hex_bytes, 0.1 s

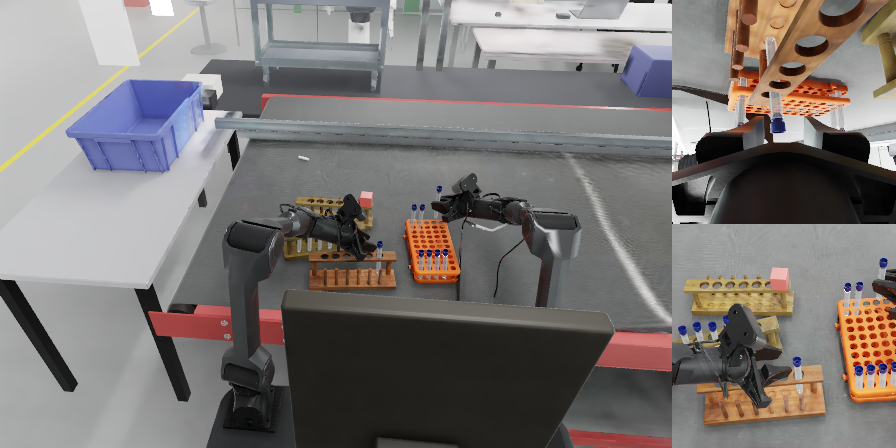R 303 792 1086, -69 34 64, -67 1 -74, 11. L 87 800 919, 75 57 32, -37 -3 93, 36. Camera 927, 0 63 78, 100 0 0

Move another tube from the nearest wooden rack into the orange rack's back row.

81A7F181880A7FD7FBFFF7F98057FB7F97FD8038FC
